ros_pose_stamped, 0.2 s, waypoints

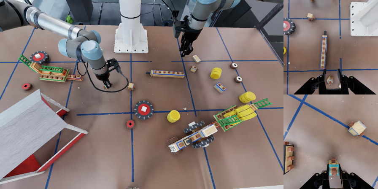R 417 -161 26, 0 0 -100, 88 48 0, 32. L 283 309 170, 0 0 -100, -100 2 0, 45. Camera 803 5 700, -42 7 -90, 6 100 5
right_pose: {position: {x: 0.4170, y: -0.1607, z: 0.0263}, orientation: {x: -0.509, y: -0.861, z: -0.002, w: 0.000}}
right_gripper: {position: 0.0318}
left_pose: {position: {x: 0.2833, y: 0.3094, z: 0.1702}, orientation: {x: -0.700, y: 0.714, z: -0.002, w: 0.000}}
left_gripper: {position: 0.0451}

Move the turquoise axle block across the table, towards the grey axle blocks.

right_pose: {position: {x: 0.4164, y: -0.1614, z: 0.0230}, orientation: {x: -0.509, y: -0.861, z: -0.003, w: 0.005}}
right_gripper: {position: 0.0560}
left_pose: {position: {x: 0.2833, y: 0.3095, z: 0.1701}, orientation: {x: -0.700, y: 0.714, z: -0.002, w: 0.000}}
left_gripper: {position: 0.0450}
